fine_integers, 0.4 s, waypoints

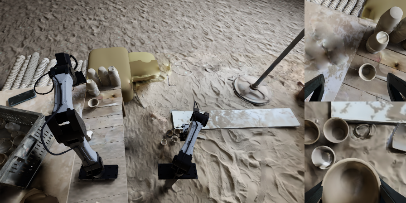R 343 -364 149, 39 -5 -92, 4 -100 7, 58. L 417 363 741, 48 28 -83, 50 -87 0, 85. Camera -187 -48 1427, 57 -3 -82, -2 -100 2
34311,-36408,14883,30182,861,6074,5822,41661,36271,74085,-27724,-7451,-8399,8539

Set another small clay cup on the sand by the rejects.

32713,-37629,7158,31081,700,5645,5530,41666,36271,74095,-27733,-7423,-8424,8624
